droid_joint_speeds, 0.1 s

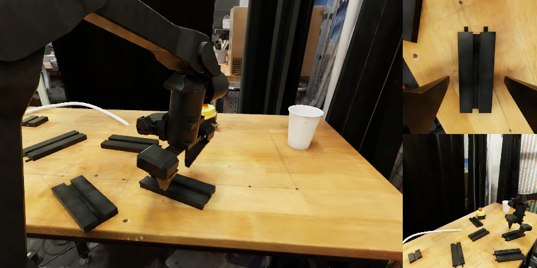R joints -19 105 82 -68 -10 -94, 323 -79 43, 4 17 -98, 97 -26 0, 86. Camera -53 -216 325, 88 20 -43, 22 -97 1

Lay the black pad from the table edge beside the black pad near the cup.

[0.00, 0.04, -0.14, 0.18, 0.00, 0.00, 0.00]
